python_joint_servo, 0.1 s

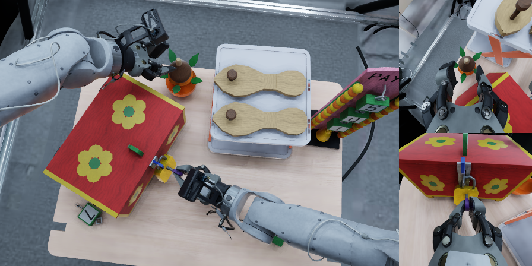R joints -32 -54 -19 -93 -40 9 -17, 327 69 98, 35 89 -29, 93 -36 4, 9. L joints -6 -58 35 -62 4 -28 0, 590 124 196, 39 -66 -64, -86 -50 0, 43. Camera 230 0 943, 24 3 -97, 12 -99 0
right.servo_j([-0.554, -0.941, -0.337, -1.623, -0.700, 0.152, -0.300])
right.gripper.move(0.009)
left.servo_j([-0.113, -1.013, 0.612, -1.085, 0.067, -0.496, 0.003])
left.gripper.move(0.043)

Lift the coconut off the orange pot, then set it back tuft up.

right.servo_j([-0.595, -0.929, -0.290, -1.631, -0.581, 0.105, -0.293])
right.gripper.move(0.000)
left.gripper.move(0.044)
